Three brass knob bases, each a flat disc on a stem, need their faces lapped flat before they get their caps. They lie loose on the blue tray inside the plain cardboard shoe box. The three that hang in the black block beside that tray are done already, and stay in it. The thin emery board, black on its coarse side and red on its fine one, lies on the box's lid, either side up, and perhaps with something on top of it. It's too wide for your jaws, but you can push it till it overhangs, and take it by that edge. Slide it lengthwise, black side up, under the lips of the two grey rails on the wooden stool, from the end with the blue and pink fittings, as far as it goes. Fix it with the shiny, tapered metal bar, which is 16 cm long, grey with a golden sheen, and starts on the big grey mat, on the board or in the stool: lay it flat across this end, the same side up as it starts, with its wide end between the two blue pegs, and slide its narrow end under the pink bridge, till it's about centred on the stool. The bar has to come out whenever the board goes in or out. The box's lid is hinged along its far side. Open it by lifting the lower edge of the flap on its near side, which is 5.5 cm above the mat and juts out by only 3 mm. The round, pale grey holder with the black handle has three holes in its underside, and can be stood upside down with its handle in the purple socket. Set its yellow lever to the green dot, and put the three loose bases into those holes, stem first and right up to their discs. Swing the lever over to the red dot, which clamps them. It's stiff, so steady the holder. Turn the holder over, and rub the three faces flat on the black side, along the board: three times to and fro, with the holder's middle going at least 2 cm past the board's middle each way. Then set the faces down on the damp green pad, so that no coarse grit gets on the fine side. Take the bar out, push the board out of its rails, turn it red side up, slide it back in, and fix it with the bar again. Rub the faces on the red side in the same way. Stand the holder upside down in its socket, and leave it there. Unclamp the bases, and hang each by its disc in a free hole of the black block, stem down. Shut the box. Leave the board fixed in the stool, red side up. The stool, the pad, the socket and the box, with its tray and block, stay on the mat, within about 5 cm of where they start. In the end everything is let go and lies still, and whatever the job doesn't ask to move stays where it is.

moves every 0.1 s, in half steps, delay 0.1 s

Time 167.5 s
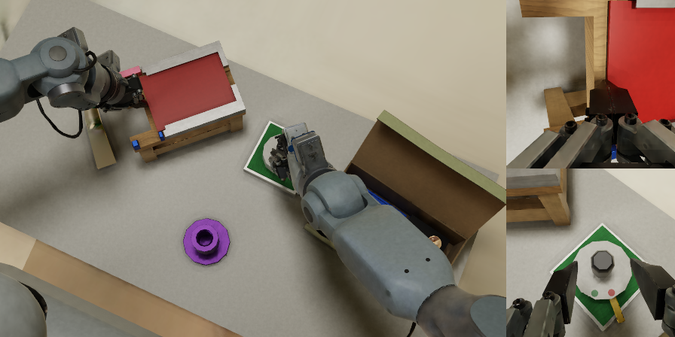C575 R509805343478581555593500536048e567688243 L440809367532594513588466534000e343711314

L434500483505498515518
L406534477509496531518
L401562466510498539538
L398576470515496544528
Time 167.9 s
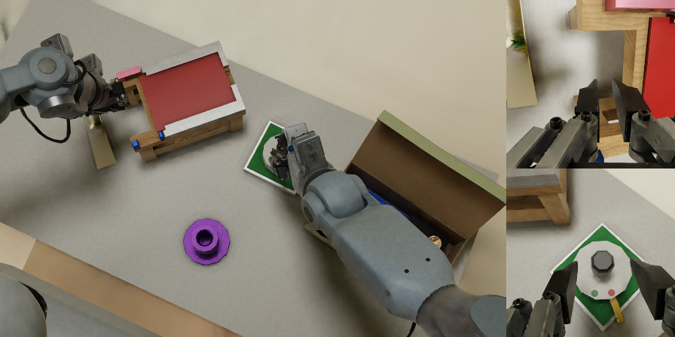C575 R509805343478581555593500536048e567688243 L427810366519596520591475534019e339708312

L413572469512496539535
L429562468507498532523e515532481
L444542481504498522514e510524484
L463530483501496515500
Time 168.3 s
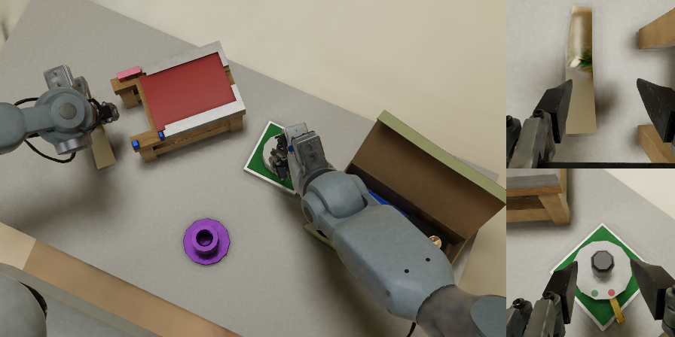C575 R509805343478581555593500536048e567688243 L412821362495595529594495534058e341712310

L475514494500498509500
L488510493
L489506496
L487504497
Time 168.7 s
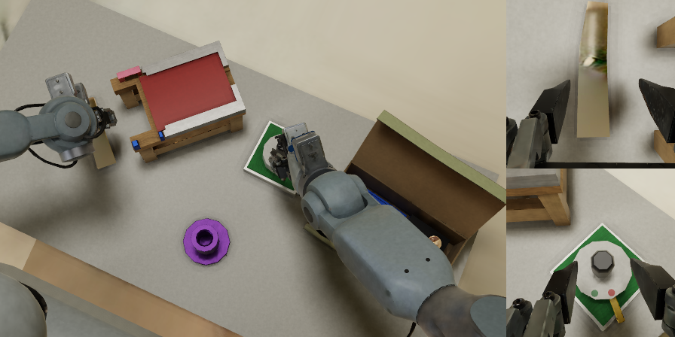C575 R509805343478581555593500536048e567688243 L409823361491595530594498535059e342714309

L489504496
L488504495
L488504495
L487504497
L487504497
L488504495
L488504495
L489504496
L489504496
L489504496
L489504496
L489504496
L489504496
L492504497
L496502495
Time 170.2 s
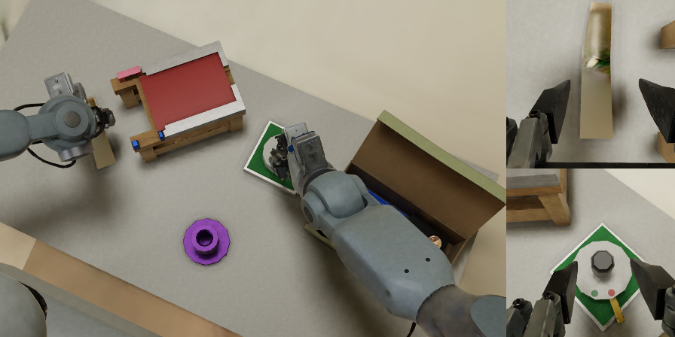C575 R509805343478581555593500536048e567688243 L408823361490595530594499535059e342714309

L498502496
L498502496
L498502496
L498502496
L498502496
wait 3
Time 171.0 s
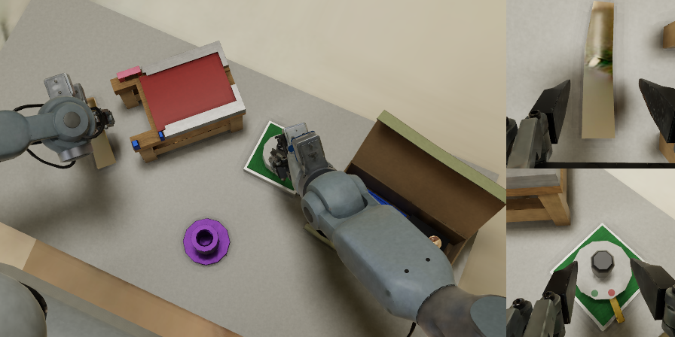C575 R509805343478581555593500536048e567688243 L408823361489595529594500535059e342714309

hold
L498518501
L497534499
L495550498
L495558498
L494546501501500502486
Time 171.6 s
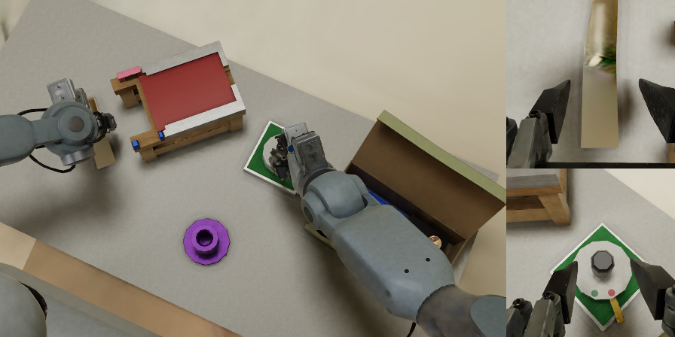C575 R509805343478581555593500536048e567688243 L408830361490595529594499535059e344716308

L494532501501500502486
L499514503502500499460
L500504500500500500460
L500500500500500500463
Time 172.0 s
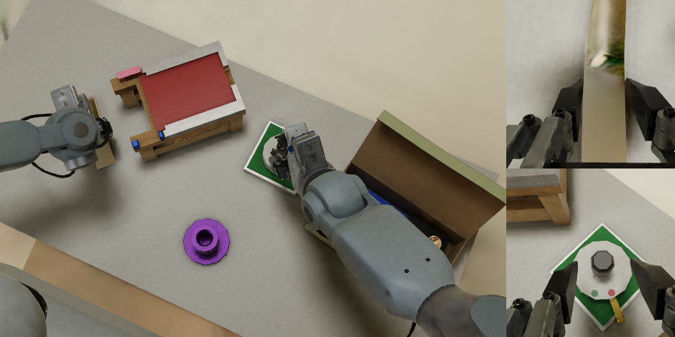C575 R509805343478581555593500536048e567688243 L407836361490595530594499535037e346718307

L499500503500500500464
L499500503500500500464
L501500502500500500464
L501500502
L499500503
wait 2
R499512503 L501482502
R498526505 L500466500
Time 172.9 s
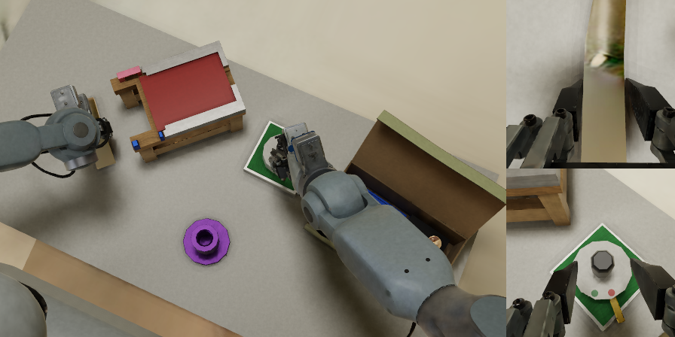C575 R509805344479581555593500536048e567689244 L407836360489595529594500535037e345718308

R496538506500498500494 L513430505
R498542505500498500494 L526402507
R498544505498500501491 L544378512
R498544505498500501494 L552368510
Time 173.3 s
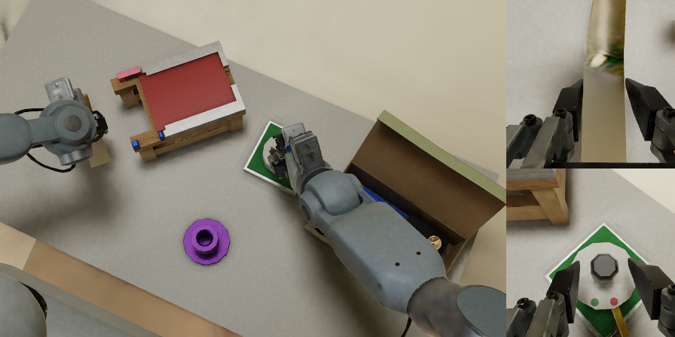C575 R508812346478580555593500537043e565692247 L407822359488595528594502535037e342714309

R500538504500498500494 L555364508502502495490
R501534502 L555364508502502495490e504484522
R502520499499500498461 L569404509504502494490e528504526
R499508498499500498462e497512495 L587444504502502495490
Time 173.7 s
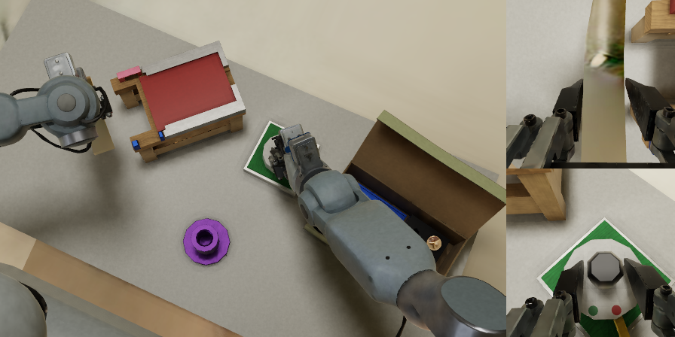C575 R508818347477580555593501538031e562696250 L416798359488595528594501535037e343711314

R502502499500500500475e498508492 L594496496
R501502497498502501476 L594530501
R501502497498500501476 L563534500e555512526
R501502497500500500476 L537522502e532492529
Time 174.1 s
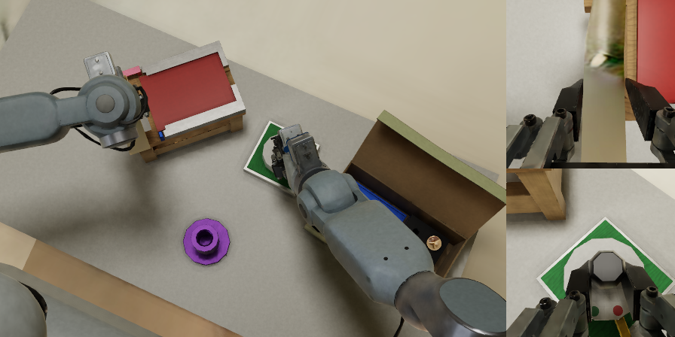C575 R508818347477580555593500538024e562697249 L434798357491596527594500534037e355717318

R501502497 L515504513
R501502497 L510498506
R501502497 L505496506
R501502497 L505496506
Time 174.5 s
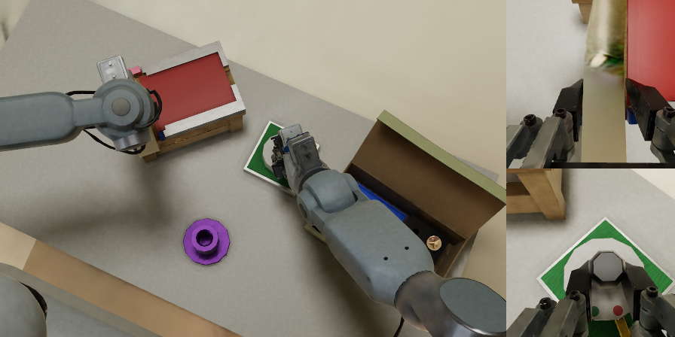C575 R508818347477580555593500538024e562697249 L436800358490596527594500534037e359716321

R501502497 L504496503
R501502497 L505496502
R501502497 L505496502
R501502497 L504496503
R501502497 L504496503
R501502497 L504496503
R501502497 L504496503
R501502497 L504496503
R501502497 L504498503
R501502497
R501502497
R501502497
R501502497 L504502503
R501502497 L504506503
R501502497 L501508502e502478521
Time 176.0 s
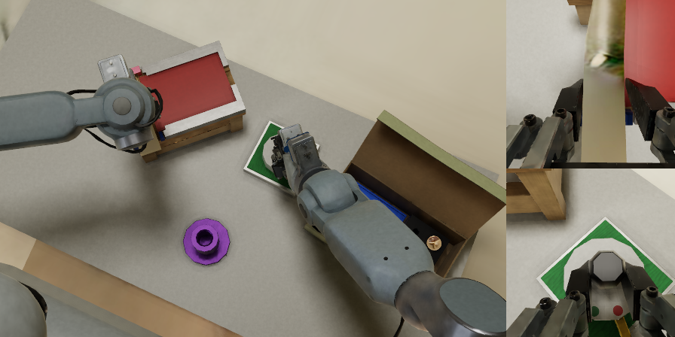C575 R508818347477580555593500538024e562697249 L437800358490596528594500534037e360716321

R501502497 L500510500e501474524
R501502497 L494512505
R501502497 L495510503
R501502497 L494512501
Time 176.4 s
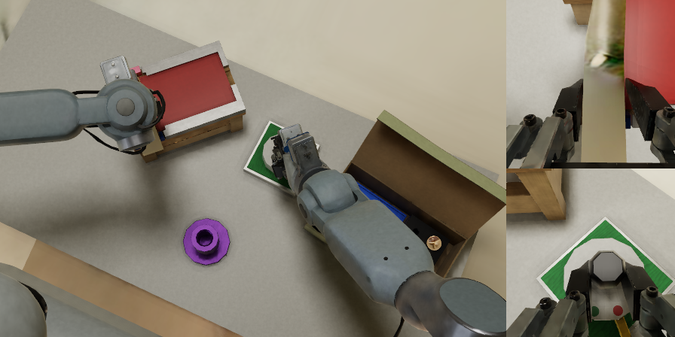C575 R508818347477580555593500538024e562697249 L438802359491595528594499534037e360713324

R501502497 L495516498e499482516
R501502497 L494514496e501478520
R501502497 L493510504
R501502497 L495512507
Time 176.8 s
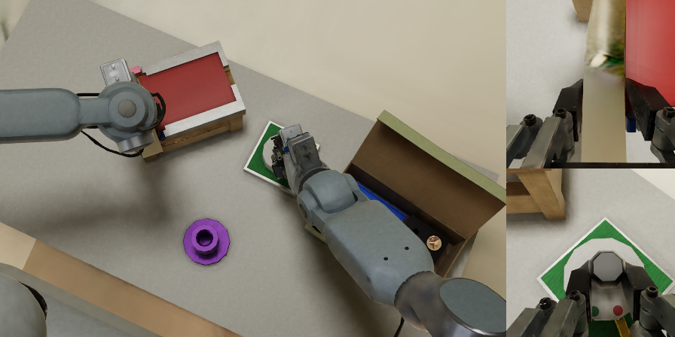C575 R508818347477580555593500538024e562697249 L438804359491596528594499534037e360711326

R501502497 L493510508
R501502497 L494506510e501480515
R501502497 L496502506e501476520
R501502497 L495500513
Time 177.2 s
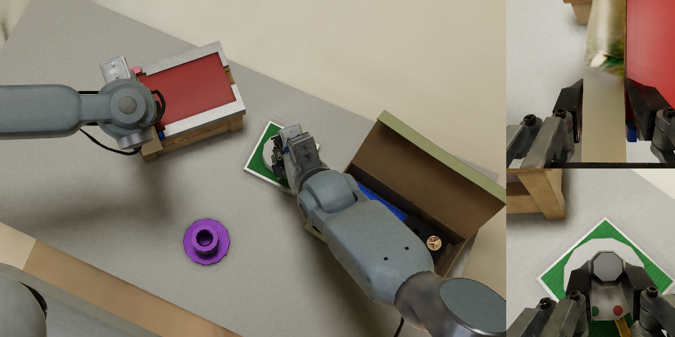C575 R508818347477580555593500538024e562697249 L437806360491596528594499534037e361709328

R501502497 L493502512
R501502497 L493502512
R501502497 L493500512e500480513
R501502497 L494500514e499478516
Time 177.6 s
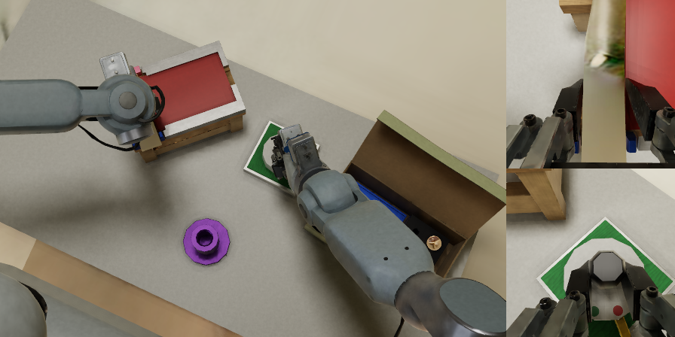C575 R508818347477580555593500538024e562697249 L437806362491596528594499534037e361707329

R501502497 L494500514
R501502497 L495500507
R501502497
R501502497
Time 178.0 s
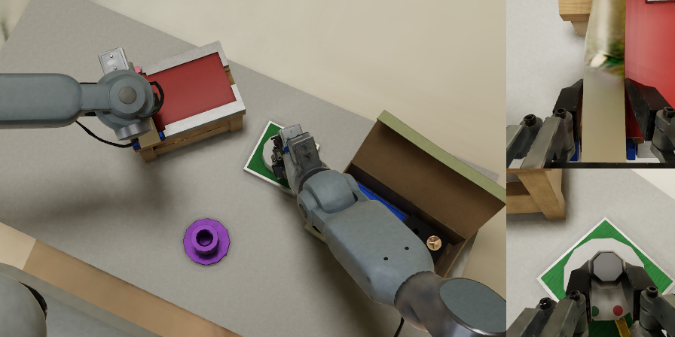C575 R508818347477580555593500538024e562697249 L436806364490596528594500534037e361705331

R501502497
R501502497
R501502497
R501502497
R501502497
R501502497 L500500500502500499516
R501502497 L500500500502500499516
R501502497 L500500500500500500514
R501502497
R501502497
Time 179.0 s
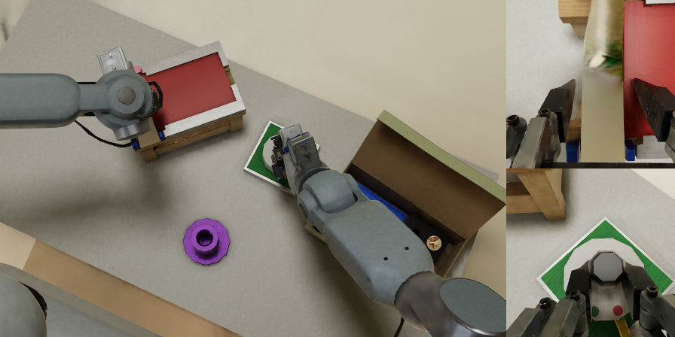C575 R508818347477580555593500538024e562697249 L436805364491595529594499534051e361705331

R501502497
R501502497 L499502498
R501502497 L498480496
R501502497 L500456496
R501502497 L498448483492512479506
R501502497 L496454464484524459506
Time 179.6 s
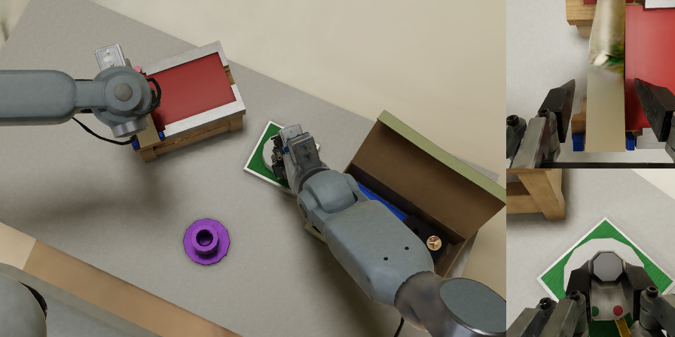C575 R508818347477580555593500538024e562697249 L436800363494596527595497532052e357702330

R501472497 L474466452480530454512
R501444497 L483472439475534450509
R489406510 L480474441475532450513
R477384520 L475476445475532450509
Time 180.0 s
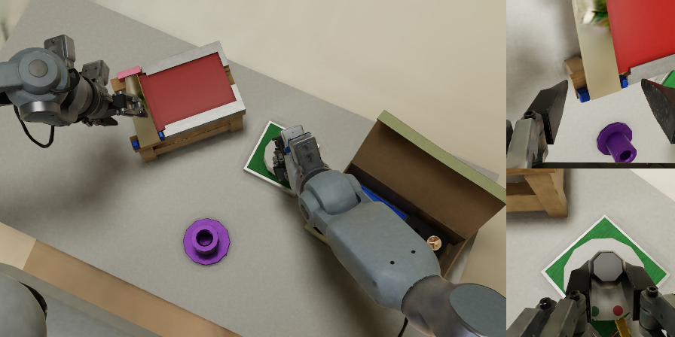C575 R508813345478581554593500537024e564693247 L436794354533594508593466512065e334688321

R460374528 L474478446475532450513
R453376532e513474494 L465482452476530452509
R433400540e497492517 L467484451476532452513
R418424547504502503490 L467488451474532452509
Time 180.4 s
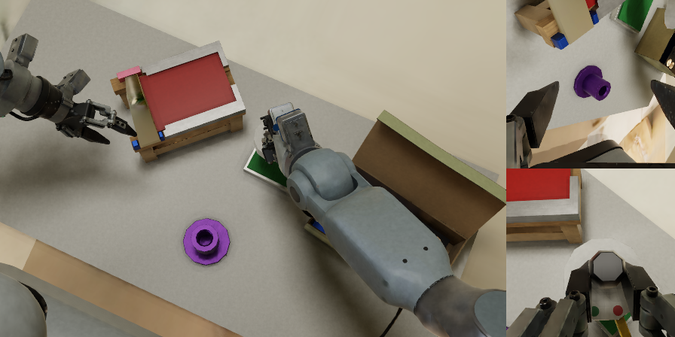C575 R502792349478581554593500537024e567687247 L435788341566572480574432499080e325679315

R394458552 L465484451474534452513
R383476557 L459474440472542443509e596490600
R380490559 L446476444472542447512e597518584
R386494558502502499490e430520594 L445476447473542449508e601544570
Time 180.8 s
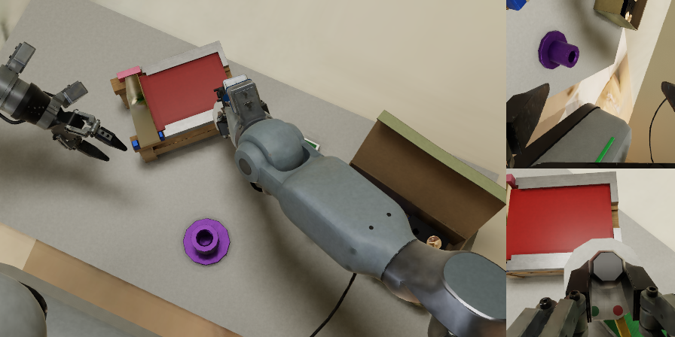C575 R480785359478581555593500537024e559691259 L436784332579545459549413498094e334675327

R387494560e424512595 L454482460479532461505e586544553
R387494560 L464492473483522475500e567536536
R417508550 L478512491495508494500
R446522535 L489512496
